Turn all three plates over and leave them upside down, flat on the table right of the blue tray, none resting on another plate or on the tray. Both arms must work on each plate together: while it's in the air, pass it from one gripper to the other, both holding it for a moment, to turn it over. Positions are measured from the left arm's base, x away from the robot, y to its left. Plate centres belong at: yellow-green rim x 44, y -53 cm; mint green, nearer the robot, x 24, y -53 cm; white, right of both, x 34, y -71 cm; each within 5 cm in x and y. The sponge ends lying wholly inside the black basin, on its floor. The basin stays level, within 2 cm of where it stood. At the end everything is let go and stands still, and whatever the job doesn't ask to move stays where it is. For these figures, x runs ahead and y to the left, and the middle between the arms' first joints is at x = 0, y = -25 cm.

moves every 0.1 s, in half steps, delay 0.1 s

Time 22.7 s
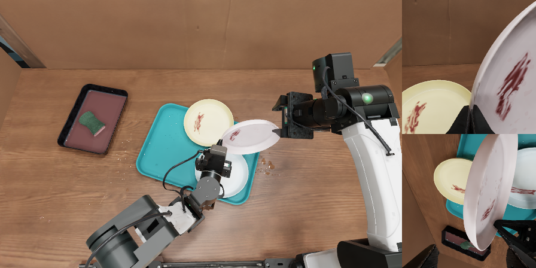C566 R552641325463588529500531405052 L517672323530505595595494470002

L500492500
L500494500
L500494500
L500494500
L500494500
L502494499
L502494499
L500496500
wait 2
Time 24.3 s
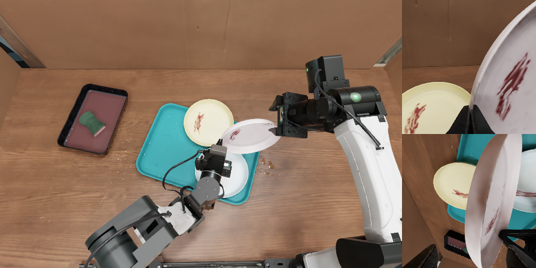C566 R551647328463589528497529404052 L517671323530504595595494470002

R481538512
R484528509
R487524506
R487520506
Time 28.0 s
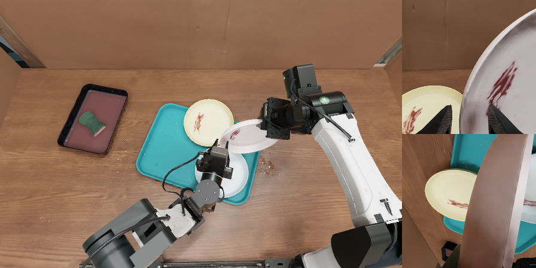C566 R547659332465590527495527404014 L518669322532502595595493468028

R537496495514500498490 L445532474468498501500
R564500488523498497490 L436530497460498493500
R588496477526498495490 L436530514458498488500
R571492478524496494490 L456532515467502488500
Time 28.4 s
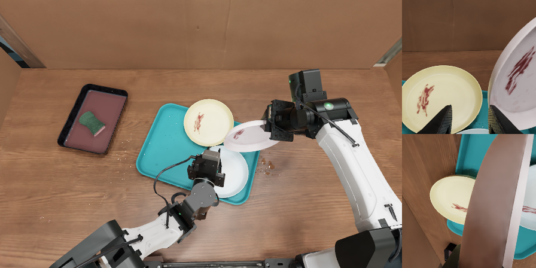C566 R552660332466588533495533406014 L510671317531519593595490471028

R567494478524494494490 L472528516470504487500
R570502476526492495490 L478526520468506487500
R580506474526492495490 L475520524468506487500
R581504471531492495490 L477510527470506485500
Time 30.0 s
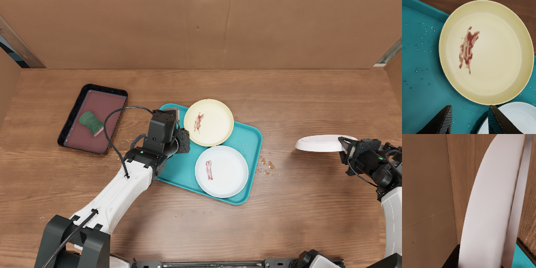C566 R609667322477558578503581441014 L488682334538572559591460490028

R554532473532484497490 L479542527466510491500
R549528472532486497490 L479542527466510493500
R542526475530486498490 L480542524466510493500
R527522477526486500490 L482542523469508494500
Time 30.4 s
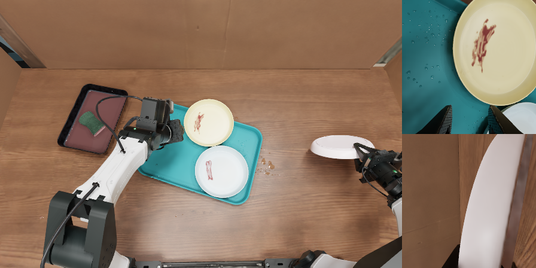C566 R622672319478547586506588453014 L484686338541580544590456497028

R517520479524486500490 L484540522473508494500
R511516480522488499490 L486538517478508494500
R501510482516490502490 L489534509482506495500
R499510483511492504490 L490536507482506495500
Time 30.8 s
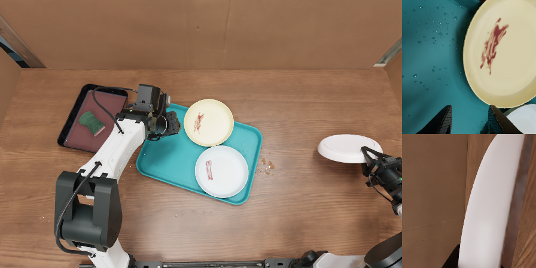C566 R628675318476539589509592462014 L482688342543584534588453502028

R497510484508492503490 L492538506481506495500
R502510484507494501490 L488542507481506495500
R505506487508494499490 L487542506481504495500
R508502488508494499490 L487542506481504497500
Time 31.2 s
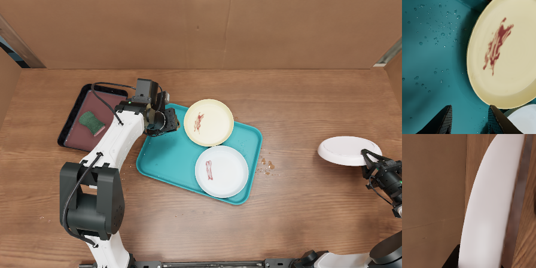C566 R629677317475537589508593463014 L481689344545585528588452503028

R510502489508494499490 L490540507481504497500
R509494492508496499490 L491538504483504496500
R507486495510496498490 L491536499488504497500
R502484495510496498490 L492532497490504498500
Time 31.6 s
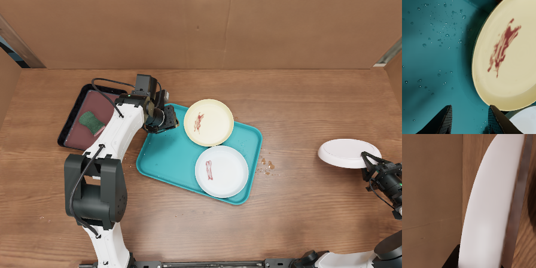C566 R631680316474538589507593463014 L480691346546586522587452506028

R502484495510496498490 L493530494492502497500
R502484495510496498490 L493530494492502497500
R502486495508496499490 L493532494490502498500
R501488497507496497490 L495530493491502499500
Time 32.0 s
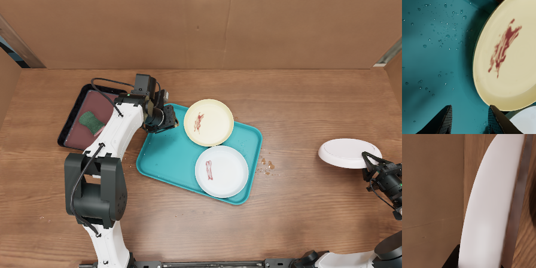C566 R631679316474536589507593464014 L480692346547586521587451506028

R500490500506496498490 L498518494
R500494500
hold
hold
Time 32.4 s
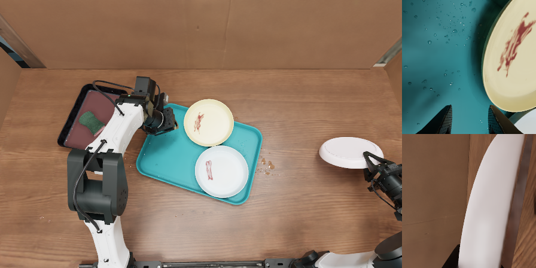C566 R631678316472534590509594467014 L479695345547586518587451507028

hold
hold
R502510499 L511512510502500499500
R502518499 L522524521
R500522500 L534540529503500497500
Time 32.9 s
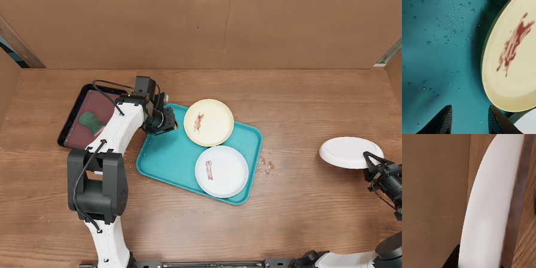C566 R631678316472534590509594468014 L479695346547586518587451507028

R497522499 L542554527
R494520496497500503514 L550554515
R492520492497500503510 L550550511
R494522487497502503514 L542540506
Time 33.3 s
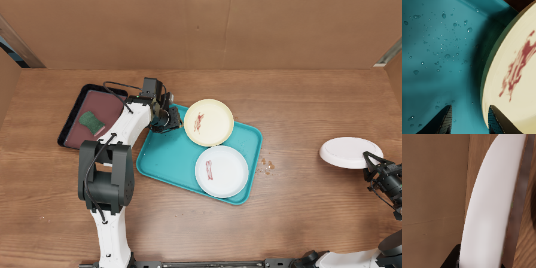C566 R632680316472533590510594468020 L484703351548585519586450505028

R495528483496502502505 L534534507
R496542476493502503509 L528526503
R494554470491500504507 L522522501
R491564469486500504510 L515516500500498500487
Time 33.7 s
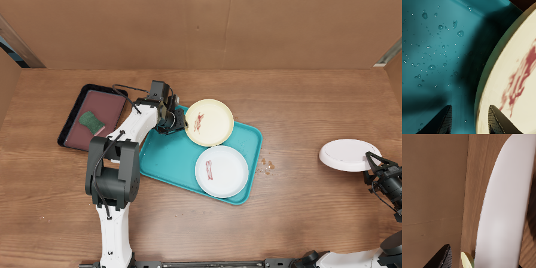C566 R634681315474533591512594469032 L487708352549585519586449505028

R490566472487498499507 L511514500500498500487
R492566475483498496509 L509514496498498501479
R495570478480500493506 L508516492496498502484
R499568483478502490508 L508516492
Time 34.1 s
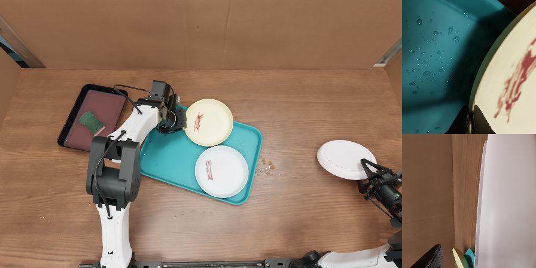C566 R633690311471538588509592463045 L488708353549585520586449505003

R501566487476502489506 L508516492
R500560489477502492507 L508486499500498500500
R499556492477502492505 L510456502503498501499
R498540494482502495500 L508454503
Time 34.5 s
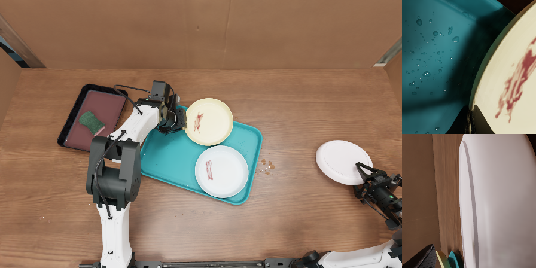C566 R633698309473546585513589456055 L488708352549585520586449505003

R500528489478502494500 L509436505512498502499
R499522483473500492500 L506416508522498501499
R504518470467500488500 L512400502537496504499
R512512462466500482500 L516392491549496507499
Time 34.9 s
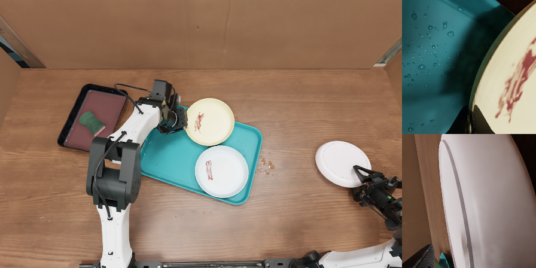C566 R633702307473554580511584447056 L489705352548585522586449505003

R522504449469498479500 L523404473550494509499
R529496440470498476500 L525424461548494510499
R521468447480498478500 L523442453544492511499
R508442462487498480500 L520450450545490513499
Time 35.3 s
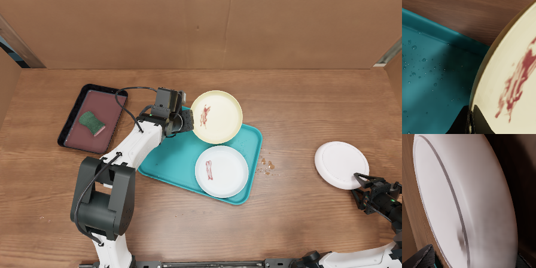C566 R634703300474566571513575435056 L495693350547576546587452490003

R485426480491498484500 L518452455542488512499
R469424494491500489500 L514452461540488511499
R458434499489500494500 L506456469535486511499
R443442505484502498500 L505458472534486509499
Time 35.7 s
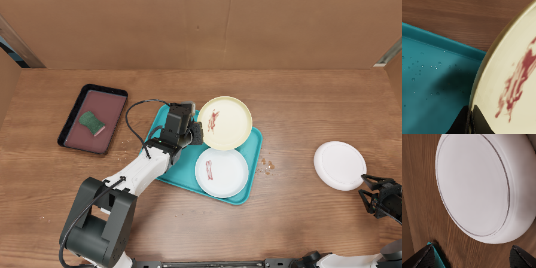C566 R633692297477568569518573434056 L501689343544566560589458481003

R437448510479504502500 L505456472536486508499
R433450511478506505500 L507454471536488508499
R454470505482508503500 L498462479527488506499
R457470506482510503500 L498462479527488506499
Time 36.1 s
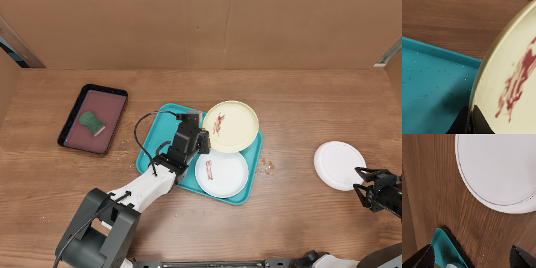C566 R623682299474571565518570431056 L505686339541556572590465476002

R447468508478510505500 L501458478531488506499
R435456515478508505500 L508456468536490508499
R456466510483510501500 L500462476527492508499
R457470507483512501500 L495464478528490510499
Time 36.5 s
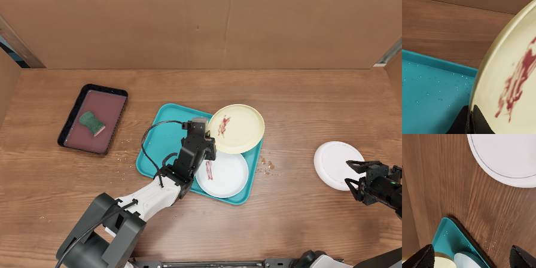C566 R613675303472575560516565426056 L509683335539545580591470472002

R447472508480512504500 L497458477534488507499
R434462513478510505500 L506456469538490508499
R457470507483510501500 L498472475526490510499
R460472508483512501500 L494480476523488512499
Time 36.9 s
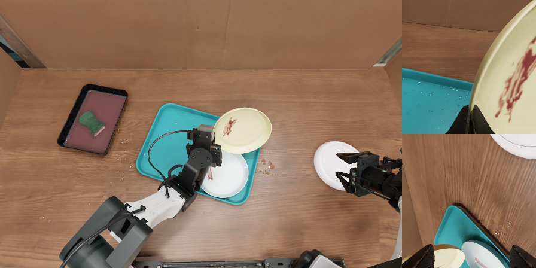C566 R603669306469577555514561422056 L513678331538531587592476469002

R449474509481514502500 L496478476527488512499
R435464515481512502500 L504480470532490513499
R457472507485514500500 L496500476520490515499
R462472508484514498500 L492506477516488517499
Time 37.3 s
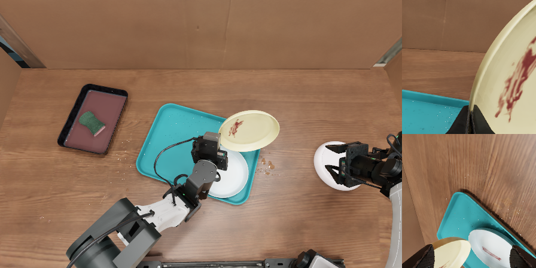C566 R593664310467580550512557419056 L517673328537516592592481466002

R454474509480514500500 L495494478522488515499
R439466515480512500500 L502484473527488512499
R461482510482514499500 L495498478517490514499
R463488510480516500494 L486510487506490515499
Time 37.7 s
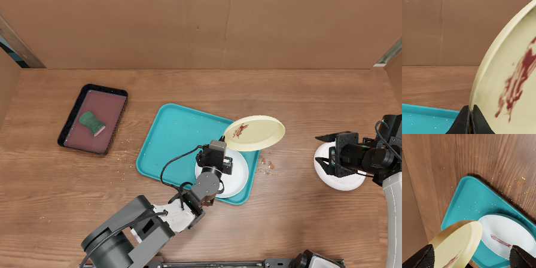C566 R584657313465581547511553416056 L519670325535504594593488466002

R455486513478516501494 L480510493502490510499
R441476519478514501500 L484504494501492506499
R464484511482514499500 L486504493500494504499
R464486511482516499500 L488504492500496504499
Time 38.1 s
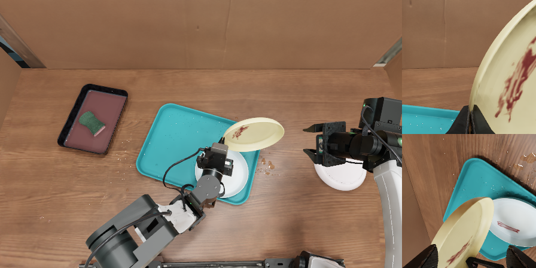C566 R574652317463583541509548412051 L519670324533504594594492468002

R458484514480514498500 L489502496
R443476520480512500500 L495496498
R462486514486512497500 L497492499
R469490509486514497500 L499494498
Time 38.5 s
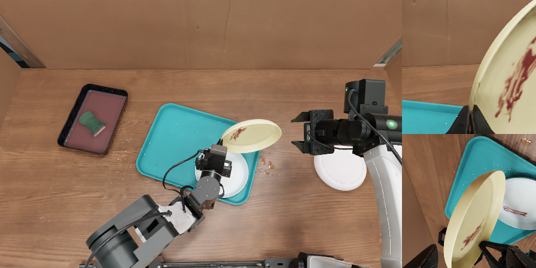C566 R565647321460584536506542409051 L517672324531505595595494469002

R470492506485514496500 L499494498
R467490510487512495500 L500492500
R473494507487512495500 L500492500
R486500504489512494500 L500492500
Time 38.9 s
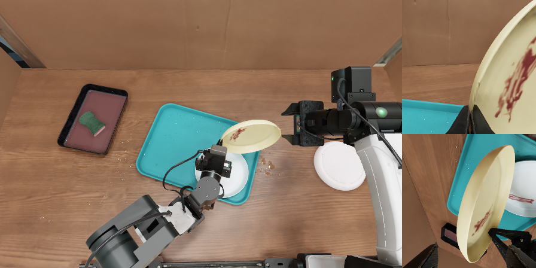C566 R558644323459585533504538408051 L517672323531505595595494469002

R490502502491510493500 L500492500
R492502501491508493500 L500492500
R491502499491508493500 L500492500
R491504499492508492500 L500496500
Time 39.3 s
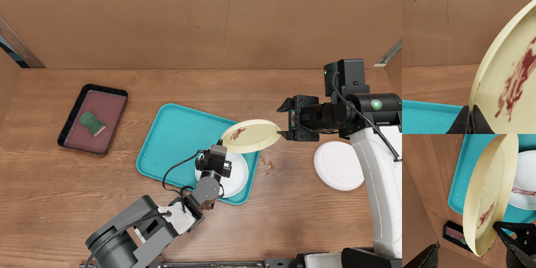C566 R555641325458585531502535406051 L517671323531505595595494469002

R493504499492508492500
R493504499492508492500
R496506500492506491500
R498508496492506491500
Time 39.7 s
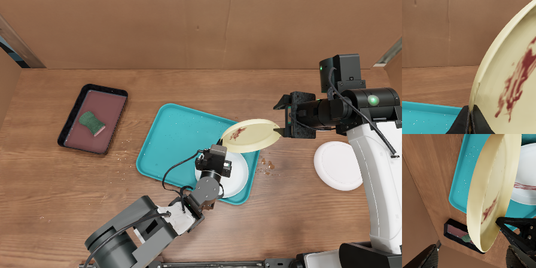C566 R552640325458585531501534406051 L517671323531504595595494469002

R505512496494506492500
R507512495494506492500
R506512493494506492500
R507512495496506491500
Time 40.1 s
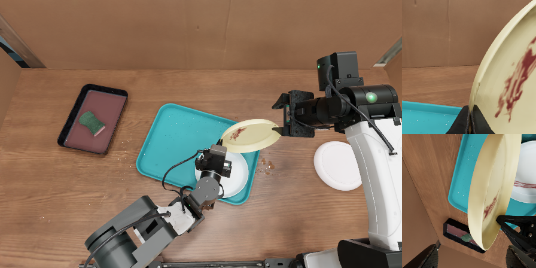C566 R552640326458586530501533406051 L517671323531504595595494469002

R507510495496506491500
R507508495497504493500
R505506496
R501504497
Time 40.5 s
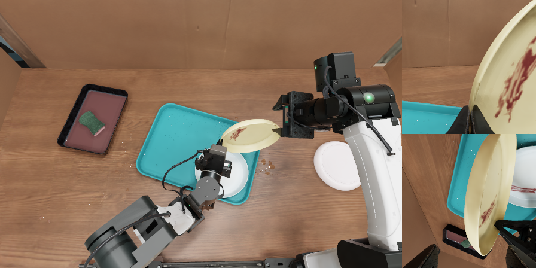C566 R552641325462588529500532405051 L517671323531504595595494469002

R499504498
R499502498
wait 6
R492522506498502501500
R483544516498504501500
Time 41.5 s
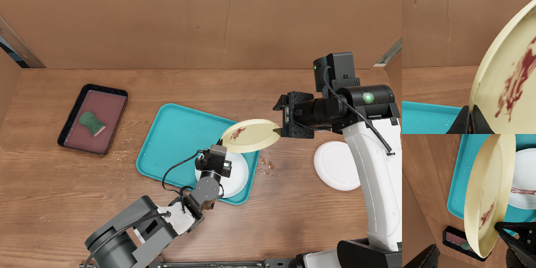C566 R552641325463588529500531405051 L517671323531504595595494469002

R479554522500506500500
R482548519500506500500
R487540514500506500500
R488532514
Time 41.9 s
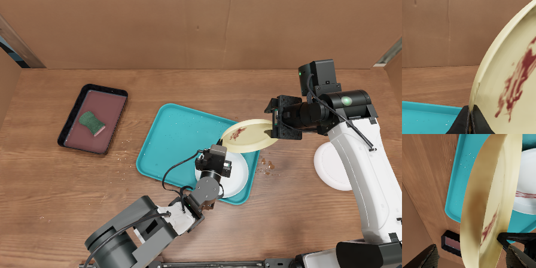C566 R549650328463588529499531405051 L517671323531504595595494469002

R492522512
R494518511
R494518511
R494522511
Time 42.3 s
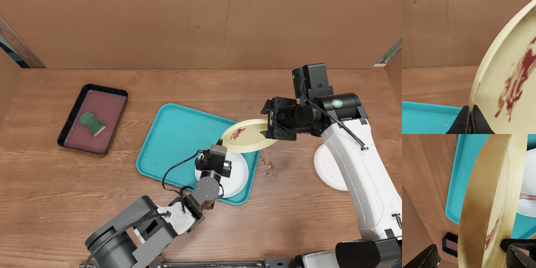C566 R547653329463588530498531405051 L517671323531504595595494469002

R494524511
R494524511
R494524511
R496518511
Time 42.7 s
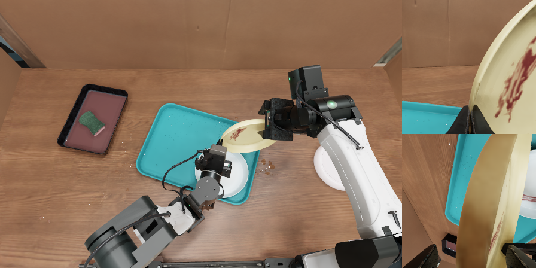C566 R546655330463588530498531405051 L517671323531504595595494469002

R499514509
R501510508
R501510508
R501510508
R501510506
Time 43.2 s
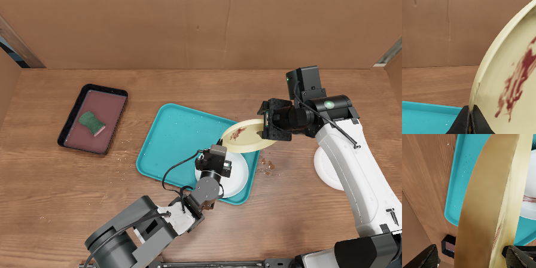C566 R546656330463588530498531405051 L517671323531504595595494469002

R500508504499502498460
R501504502499502498460
R499502503500502500471
R498500501500500500487
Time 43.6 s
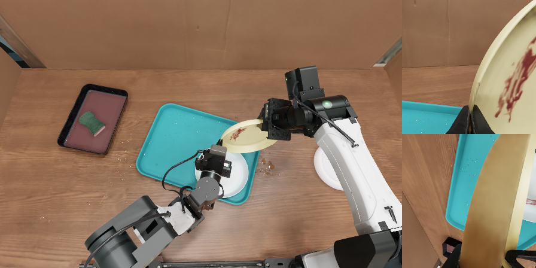C566 R546657331464588530497531405014 L517671323531505595595494469002

R498500501500500500488
R498500501500500500488
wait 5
L500498500500500500527
L500498500500500500527
L500498500500500500516
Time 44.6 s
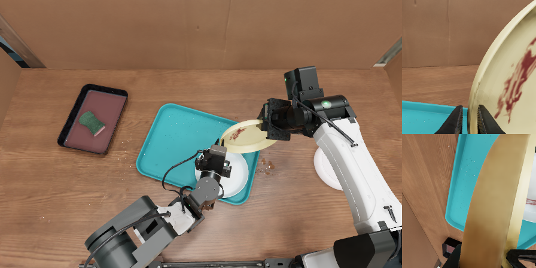C566 R546658331464589529497530405013 L517671323531505595595494469020

R504494500
R504492500
R504492498
R504492498 L499498492
R504492498 L496498485
R502492499 L491498465
R502494499 L487498445
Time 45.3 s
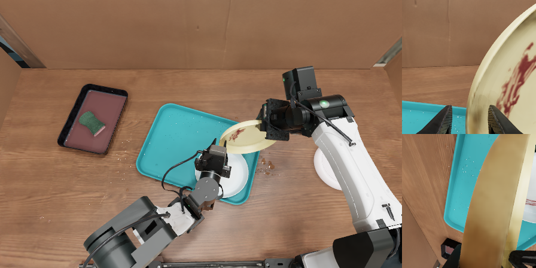C566 R546658331464589529497530405013 L517671323531504595595494469028

R519494505511500500490 L481502445486498497500
R538496512523500497490 L477506456472496495500
R562500517532502493490 L470504465462494488500
R575504518538500488490 L468504466461492480500
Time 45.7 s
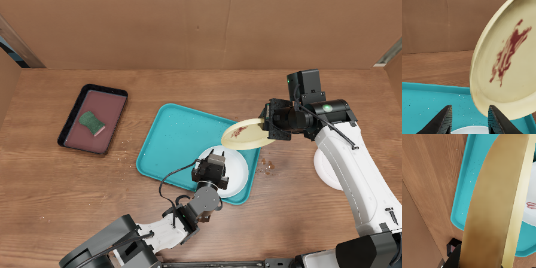C566 R548658333464587534496535407013 L515672315532514594595496468028

R581514517541500484490 L469508470457492477500
R585522516540500483490 L476510474457494475500
R582528515539498483490 L482506479458496473500
R580532513539498483490 L486496488459496470500
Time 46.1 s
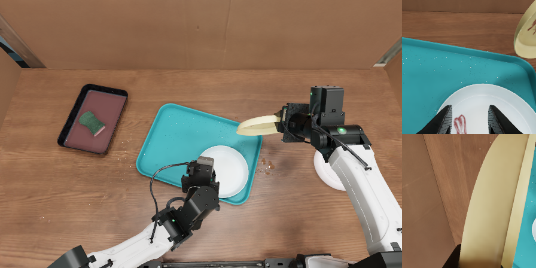C566 R560660338469576556495558419013 L508677308528539588596488474028

R575534513539498483490 L487498490458496473500
R570536511539496483490 L489502490456496473500
R563540510538494486490 L491506489456498473500
R560544509538494486490 L493506488456498473500
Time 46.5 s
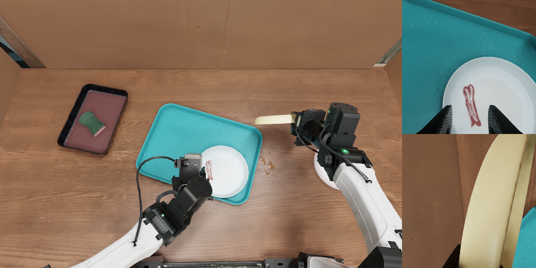C566 R576665343478559578499580440013 L501681304528560575596475484028

R554552509536494487490 L493508488455500476500
R552570510530494489490 L494508487455500476500
R541582504517492493490 L495510489454500479500
R531582502505492496490 L495514489454502479500
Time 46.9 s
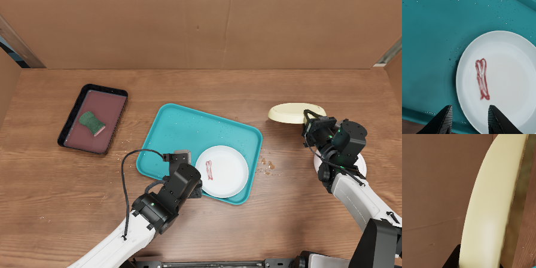C566 R587668346484537591504593463013 L496684301530574560594467494028

R511554500501490497490 L495520489453502481500
R499530498499492498490 L496528486451502482500
R492516497497492499490 L505518491466504486500
R495512498497494499490 L508516494470504487500
